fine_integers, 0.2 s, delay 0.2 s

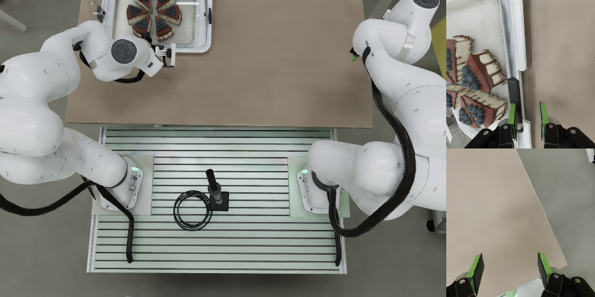R 366 -509 142, 0 0 -100, -46 -89 0, 74. L 449 273 54, 49 0 -87, -87 0 -49, 34. Camera -168 -22 1148, 21 1 -98, 2 -100 0
36648,-50935,14208,30517,-7437,76,7399,44891,27289,5371,-19352,19306,-5033,3413

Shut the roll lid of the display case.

36645,-50934,14208,30516,-7444,73,7389,45100,27321,4384,-19299,19243,-5063,3375
